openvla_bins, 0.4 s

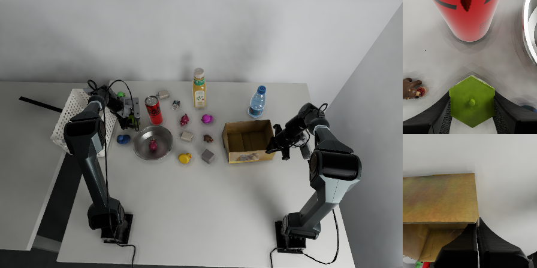R 262 63 952, -42 52 74, 7 84 -54, 4. L -312 -59 1103, 27 39 88, 19 87 -45, 48. Camera 939, -1 -52 -85

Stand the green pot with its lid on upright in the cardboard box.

128 128 128 128 129 129 0 130 131 115 122 124 126 9
